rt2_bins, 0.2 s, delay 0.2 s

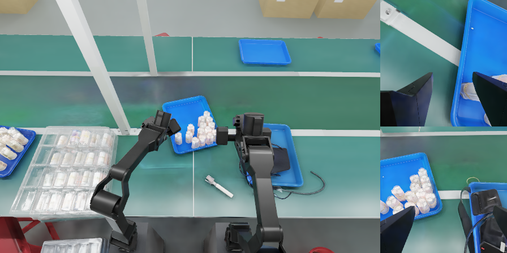R 349 -214 278, 76 -1 -65, -1 -100 0, 86. L 427 101 123, 59 4 -80, 45 -84 29, 43. Camera -83 -22 950, 56 -1 -83, 0 -100 1

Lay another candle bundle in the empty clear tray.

0 128 128 128 128 128 128 0 128 115 121 143 128 108 124
